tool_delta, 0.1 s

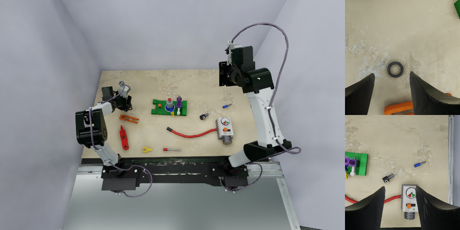R 244 580 506, 0 64 77, 100 -7 6, 45. L -307 910 581, 34 68 65, 88 1 -48, 52. Camera 966, -1 88 48, 100 1 0

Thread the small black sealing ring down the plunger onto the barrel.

R472518477510492492501 L500503507499500501501
